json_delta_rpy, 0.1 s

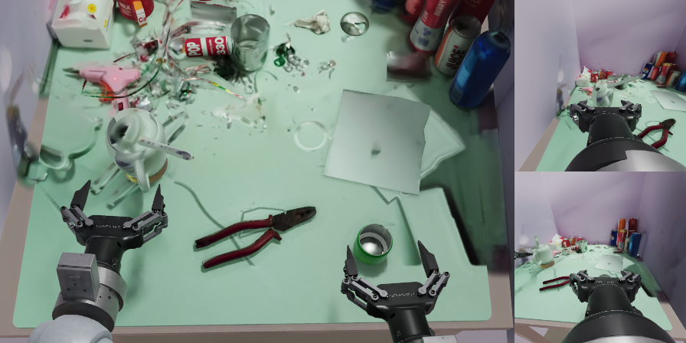R 364 -202 117, 92 8 -39, 6 -100 -6, 101. L 461 171 129, 91 -8 -40, -8 -100 0, 102. Camera 89 -17 1030, 39 -1 -92, -2 -100 0

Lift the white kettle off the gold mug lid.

{"right": {"grip": 1.00}, "left": {"position": {"x": 8.5, "y": -0.8, "z": -3.1}}}
